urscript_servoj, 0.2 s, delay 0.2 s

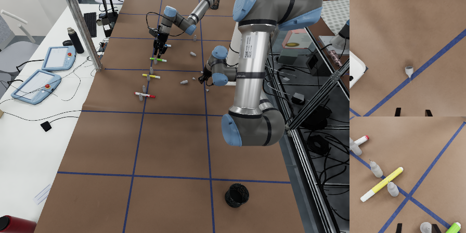R joints 34 -53 82 -53 101 35, 552 -72 90, 32 33 -89, 60 -80 -8, 47. L joints -8 -96 -119 -119 -88 -221, 225 172 84, 16 -30 -94, 74 67 -9, 40. Camera 383 1114 1006, 2 -57 -82, -100 -3 0
servoj([0.5963, -0.9258, 1.4350, -0.9323, 1.7687, 0.6180]) # right
rq_move(117) # right
servoj([-0.1441, -1.6740, -2.0718, -2.0777, -1.5350, -3.8515]) # left
rq_move(139) # left

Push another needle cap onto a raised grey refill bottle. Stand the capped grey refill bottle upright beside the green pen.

servoj([0.6392, -0.8438, 1.4436, -1.1692, 1.9183, 0.6183]) # right
servoj([-0.1253, -1.7046, -2.0922, -1.9288, -1.5430, -3.9009]) # left
